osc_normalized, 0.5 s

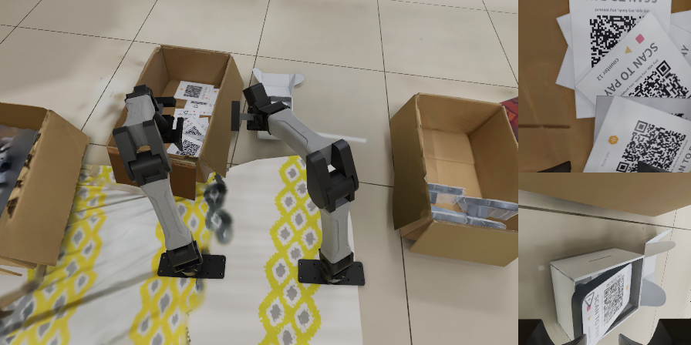R 485 -26 133, 66 2 -75, 75 -1 66, 36. L 403 348 27, 21 -15 -97, -3 -99 15, 74. Camera -147 22 878, 48 0 -88, 4 -100 2

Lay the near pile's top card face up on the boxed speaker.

[0.014, 0.014, 0.005, -0.001, -0.005, 0.003, 0.01, -0.002, 0.000, 0.000, 0.000, 0.000, 0.000, -1.00]
